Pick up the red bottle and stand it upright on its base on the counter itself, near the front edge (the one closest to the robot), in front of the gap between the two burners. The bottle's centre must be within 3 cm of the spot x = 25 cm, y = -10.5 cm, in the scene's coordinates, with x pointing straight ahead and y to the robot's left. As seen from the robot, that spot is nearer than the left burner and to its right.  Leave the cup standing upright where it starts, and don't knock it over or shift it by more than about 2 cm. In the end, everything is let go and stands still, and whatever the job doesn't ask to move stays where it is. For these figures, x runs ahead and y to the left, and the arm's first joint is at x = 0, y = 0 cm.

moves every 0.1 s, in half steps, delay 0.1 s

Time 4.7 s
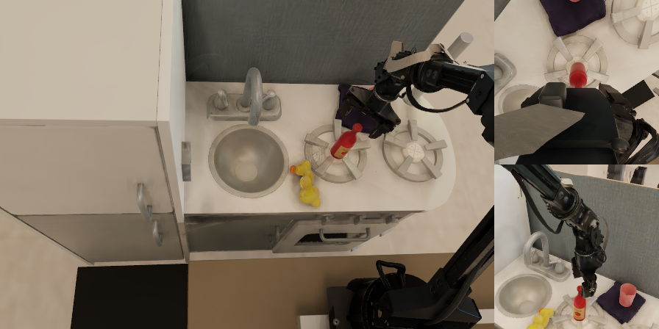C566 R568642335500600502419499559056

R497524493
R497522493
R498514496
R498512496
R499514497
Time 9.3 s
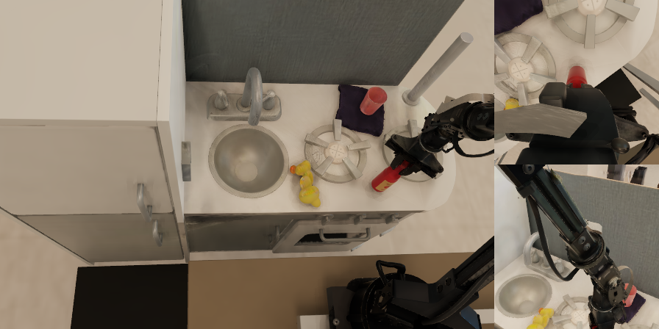C566 R588650318501600500420501559014

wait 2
R500506500
R500512500
R498512499
R498512499499500502490
R500512500
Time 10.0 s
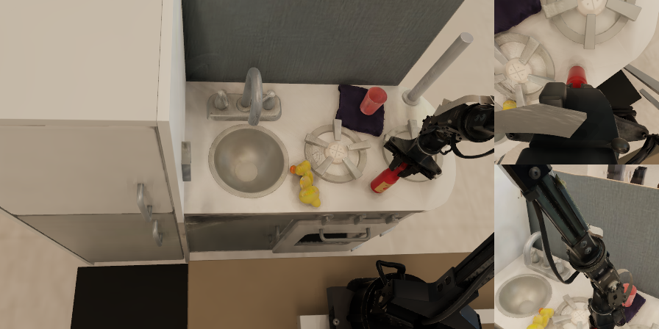C566 R588652318501600500419501559014

R500510500
R500510500
R500516500
R500500500
R500500500
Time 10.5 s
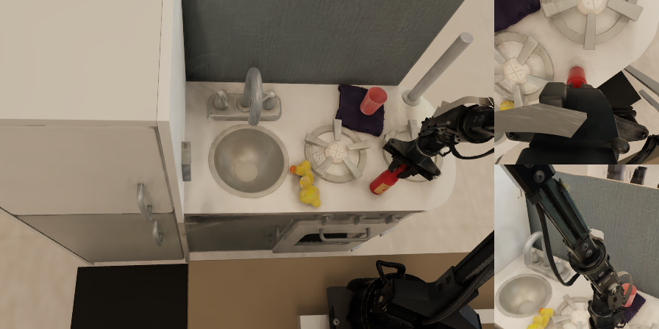C566 R589653318501600500419501558014

R500504500
R498504499
R498504499500500500526
R498504499500500500526
R498504499499500502521
R500500500500500500505
hold
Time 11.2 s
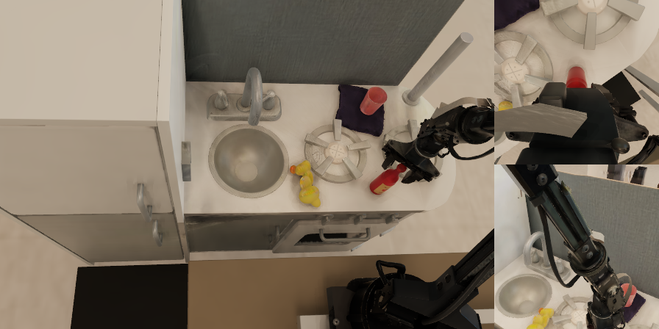C566 R589654318501600500418501558038

hold
hold
R500478500500500500517
R500458500500502500517
R499424497500500500510
R502394497
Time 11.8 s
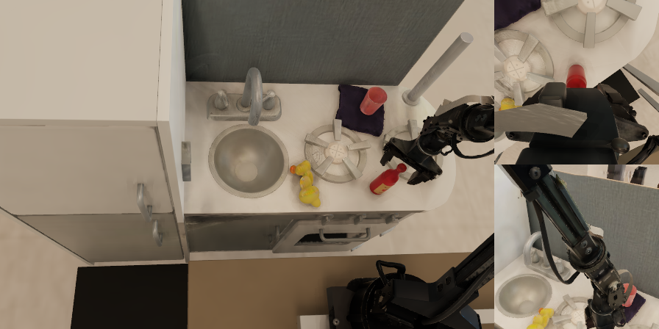C566 R588648317501600499418501558054

R503424499
R502470501
R499496497
hold
hold
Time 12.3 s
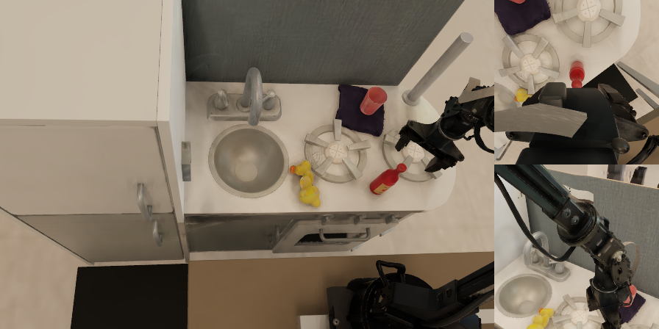C566 R589637318502600502419500558054

hold
hold
hold
hold
hold
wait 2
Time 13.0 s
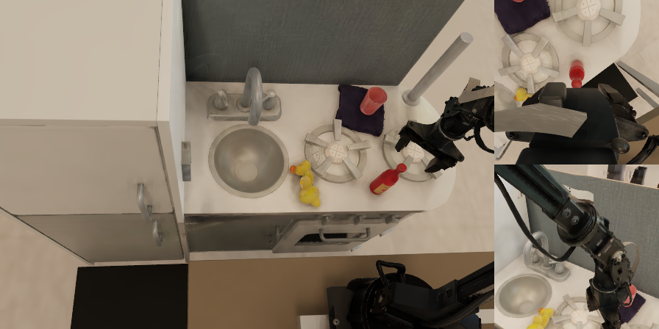C566 R589637318502600502419500558055

hold
hold
hold
hold
hold
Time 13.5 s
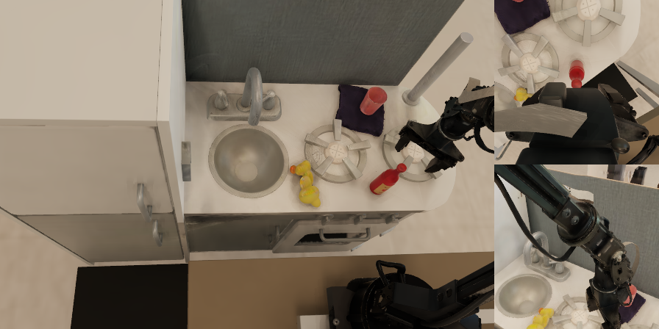C566 R589637318502600502419500558055

done
